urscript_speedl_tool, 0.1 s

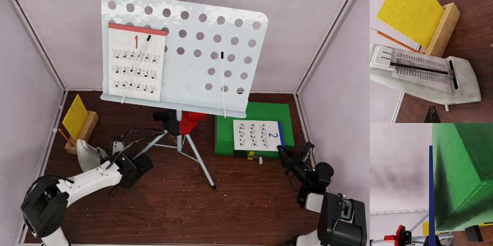R 373 962 489, -52 8 85, 3 100 -7, 5. L -296 971 439, -65 48 59, 71 67 23, 0. Camera 1113, 1 85 53, 100 -1 0

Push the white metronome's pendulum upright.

speedl(in_tool([0.000, 0.000, 0.000, 0.00, 0.00, 0.00]), a=5) # right
rq_move(255) # right
speedl(in_tool([0.005, 0.002, 0.002, -0.02, -0.03, 0.04]), a=5) # left
rq_move(255) # left
